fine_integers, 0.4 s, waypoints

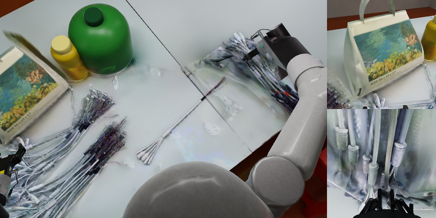R 403 -671 40, 30 -4 -95, 0 100 -4, 14. L 567 317 169, 78 -24 -58, -29 -96 0, 69. Camera 108 2 1091, 28 -20 -94, -59 -81 0
40279,-67071,4007,-117,28403,-588,1420,56655,31696,16857,26517,-3908,13645,6940

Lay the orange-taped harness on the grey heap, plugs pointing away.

40172,-67068,3982,-87,28409,-572,3228,56655,31696,16857,26517,-3907,13645,6940
